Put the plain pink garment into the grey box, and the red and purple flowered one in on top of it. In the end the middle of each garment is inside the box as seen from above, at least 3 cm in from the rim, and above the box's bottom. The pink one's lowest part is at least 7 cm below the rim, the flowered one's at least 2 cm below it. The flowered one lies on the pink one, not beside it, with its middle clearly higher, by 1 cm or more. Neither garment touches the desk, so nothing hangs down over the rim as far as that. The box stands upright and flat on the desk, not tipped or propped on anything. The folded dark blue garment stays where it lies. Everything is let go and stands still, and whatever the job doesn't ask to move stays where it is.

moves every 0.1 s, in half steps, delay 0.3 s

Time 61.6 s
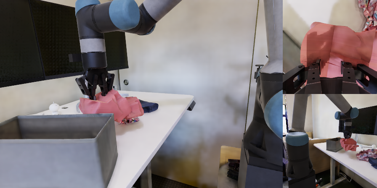C514 R458541383501600499565500576033

R494458506502486504490
R495458504502488504490
R493458503502488504490
R493462503502490501490
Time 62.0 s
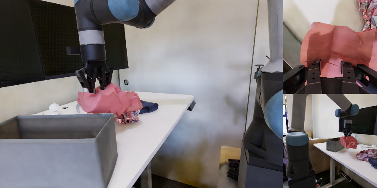C514 R458536383501600499559500580033

R492462505502488501490
R495462504502488501490
R493458503501486503490
R493458503501486503490
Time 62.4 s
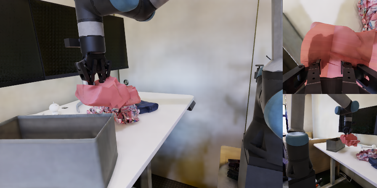C514 R458530383501600499554500584032

R492456505502486504490
R494458506503488502490
R495462504503490502490
R493462503502488501490
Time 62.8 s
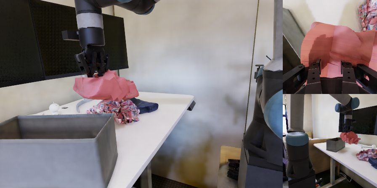C514 R458524383501600499546500589032

R493460503501488503490
R493456503501486503490
R495458504501488503490
R495458504501488503490
